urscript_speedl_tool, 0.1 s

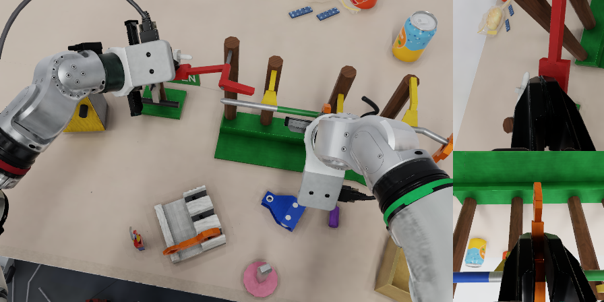R 139 511 287, 10 86 50, -98 0 19, 9. L -80 464 384, 65 53 54, 16 60 -78, 0. Camera 662, 0 89 46, 100 0 0

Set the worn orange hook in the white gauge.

speedl(in_tool([-0.002, 0.027, 0.016, 0.01, -0.69, 0.00]), a=5) # right
rq_move(255) # right
speedl(in_tool([0.000, 0.000, 0.000, 0.00, 0.00, 0.00]), a=5) # left
rq_move(255) # left
